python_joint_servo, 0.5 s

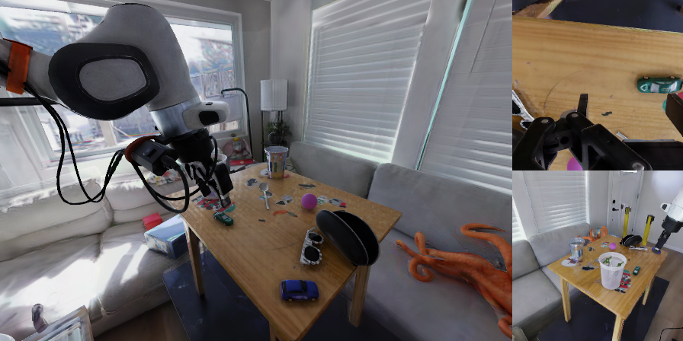R joints -2 -39 -2 -149 -5 125 -2, 405 -42 128, 24 -6 -97, 0 100 -6, 76. Camera 200 -388 357, 64 66 -38, 71 -70 -3
arm.servo_j([-0.038, -0.677, -0.040, -2.601, -0.081, 2.173, -0.031])
arm.gripper.move(0.076)

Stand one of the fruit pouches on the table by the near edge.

arm.servo_j([-0.124, -0.398, 0.222, -2.193, 0.037, 1.932, 0.786])
arm.gripper.move(0.032)
